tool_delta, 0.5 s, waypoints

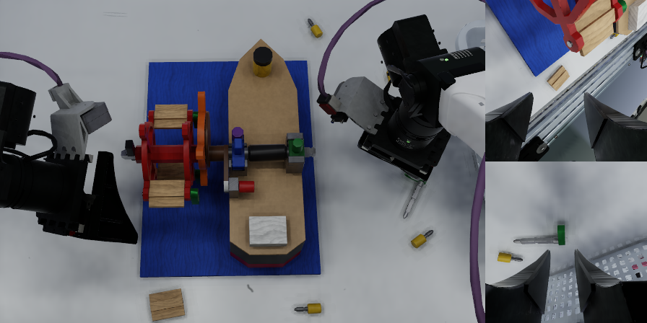R 250 810 320, 0 100 9, 47 -7 88, 28. L -151 748 208, 67 73 10, 73 -63 -28, 55. Camera 860, 1 93 37, 100 -1 0

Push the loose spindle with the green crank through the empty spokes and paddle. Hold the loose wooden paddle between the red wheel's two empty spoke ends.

R501501501500500500501 L458507527499508575501
